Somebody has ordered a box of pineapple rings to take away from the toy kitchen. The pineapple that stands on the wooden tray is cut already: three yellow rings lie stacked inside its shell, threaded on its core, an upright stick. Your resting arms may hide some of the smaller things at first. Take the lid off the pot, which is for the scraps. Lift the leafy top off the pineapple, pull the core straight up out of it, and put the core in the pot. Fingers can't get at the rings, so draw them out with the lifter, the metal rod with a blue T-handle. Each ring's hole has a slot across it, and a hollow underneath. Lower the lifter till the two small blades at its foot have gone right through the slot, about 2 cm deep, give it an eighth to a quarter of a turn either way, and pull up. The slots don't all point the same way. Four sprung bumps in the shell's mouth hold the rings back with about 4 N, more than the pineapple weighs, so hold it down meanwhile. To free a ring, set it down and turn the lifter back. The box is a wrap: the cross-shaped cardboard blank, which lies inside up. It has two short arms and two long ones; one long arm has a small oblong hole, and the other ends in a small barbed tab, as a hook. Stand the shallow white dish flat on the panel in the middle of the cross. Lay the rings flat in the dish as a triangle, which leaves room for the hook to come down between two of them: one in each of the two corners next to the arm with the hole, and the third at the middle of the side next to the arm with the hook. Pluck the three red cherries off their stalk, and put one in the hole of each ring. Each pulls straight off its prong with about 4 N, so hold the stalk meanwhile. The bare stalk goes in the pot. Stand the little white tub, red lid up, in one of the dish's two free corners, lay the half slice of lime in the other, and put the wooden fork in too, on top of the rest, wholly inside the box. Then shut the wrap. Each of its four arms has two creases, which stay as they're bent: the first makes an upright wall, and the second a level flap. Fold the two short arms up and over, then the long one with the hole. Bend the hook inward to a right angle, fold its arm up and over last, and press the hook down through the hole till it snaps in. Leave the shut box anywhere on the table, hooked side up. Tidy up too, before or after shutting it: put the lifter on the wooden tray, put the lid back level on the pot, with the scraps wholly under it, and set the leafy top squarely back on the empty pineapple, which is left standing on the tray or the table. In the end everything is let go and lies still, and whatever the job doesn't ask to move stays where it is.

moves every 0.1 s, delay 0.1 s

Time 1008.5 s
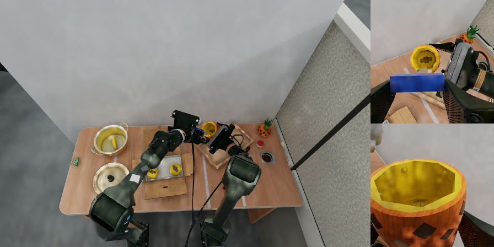C556 R534724393453533582560444557082 L512688367548567556585479452056

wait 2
L506500509498496498490
L512500518496493496490
L517511522494490496490
L517522520494490496490
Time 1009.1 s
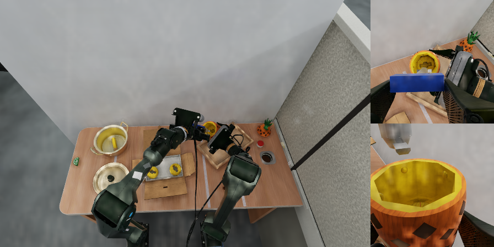C556 R534724394453533582560444557082 L515688372547567558587475458056

L515527516494492497490
L510520510496495498490
L508515508498497499490
L507513506499498499490
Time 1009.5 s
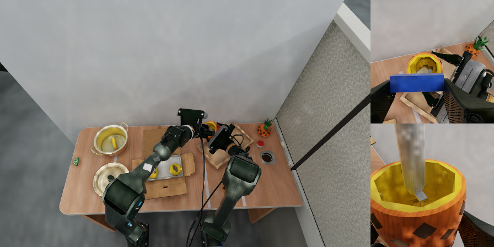C556 R534724393453533582560444557082 L519695376545568558589470466056

L507513506
L505512504
L504512503
L504512503
